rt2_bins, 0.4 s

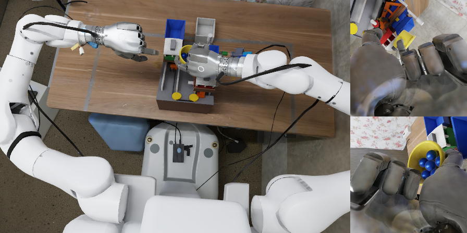R 470 17 341, 79 24 -57, 12 -96 -25, 68, tips -71 -123 238, -69 -207 238, -29 -143 139, -8 -144 134, 11 -149 126. L 455 158 356, 32 -45 -83, 18 -84 52, 36, tips -66 144 221, -65 190 222, -33 153 124, -12 156 120, 8 161 112. Camera 107 43 1037, 20 2 -98, 8 -100 0

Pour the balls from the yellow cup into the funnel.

0 131 123 129 176 157 132 191 128 128 128 128 128 128 128 128 128 128 128 128 128 128 128 128 128 128 128 128 128 153 128 128 128 128 128 128 128 128 128 128 128 128 128 128 128
